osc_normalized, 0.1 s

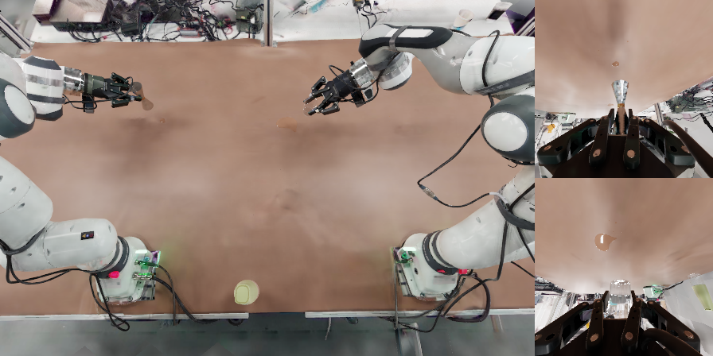R 491 -130 198, -22 80 -56, -96 -27 0, 44. L 575 507 169, 16 -80 -58, 98 17 4, 29. Camera -84 22 1047, 34 0 -94, -1 -100 0

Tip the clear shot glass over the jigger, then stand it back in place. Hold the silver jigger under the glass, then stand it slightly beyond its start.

[0.010, -0.052, -0.084, 0.001, 0.000, 0.010, 0.90, 0.048, 0.162, -0.002, 0.000, -0.003, 0.011, 1.00]
